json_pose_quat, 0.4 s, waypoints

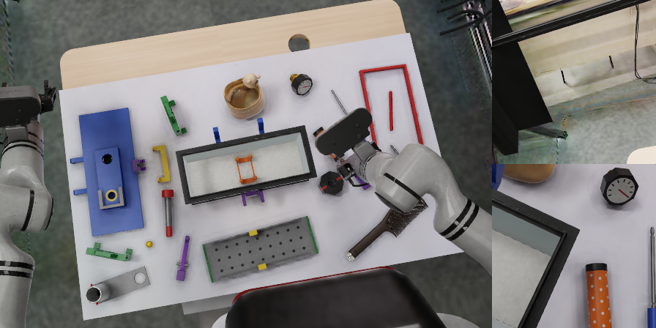R 296 -209 65, 29 -6 -96, 43 -88 19, 38. L 506 381 172, 78 19 -60, 1 -96 -29, 64. Camera 155 35 984, 18 -3 -98, -17 -98 0
{"right": {"position": [0.296, -0.209, 0.065], "rotation": [0.064, 0.961, 0.234, 0.135], "gripper": 0.038}, "left": {"position": [0.506, 0.381, 0.172], "rotation": [0.133, -0.892, 0.060, -0.427], "gripper": 0.064}}

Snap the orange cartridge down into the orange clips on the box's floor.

{"right": {"position": [0.301, -0.195, 0.058], "rotation": [0.058, 0.961, 0.238, 0.130], "gripper": 0.037}, "left": {"position": [0.506, 0.382, 0.172]}}
